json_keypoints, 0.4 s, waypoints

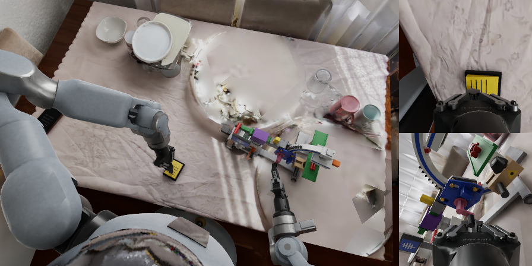R 415 -158 75, 86 45 -27, -1 -50 -87, 13. L 228 178 32, -26 -30 -92, 97 -7 -25, 0. Camera 100 -12 1011, 31 16 -94, 46 -89 0
{"right": {"points": [312.6, -211.3, 106.6, 415.4, -149.5, 89.2, 415.1, -166.2, 60.3]}, "left": {"points": [258.6, 213.9, 142.2, 237.3, 177.0, 29.6, 217.9, 178.3, 34.6]}}

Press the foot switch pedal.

{"right": {"points": [312.2, -211.1, 105.9, 415.2, -153.0, 83.2, 415.1, -163.2, 66.0]}, "left": {"points": [258.3, 215.8, 136.8, 237.9, 178.4, 24.1, 218.5, 179.8, 29.0]}}
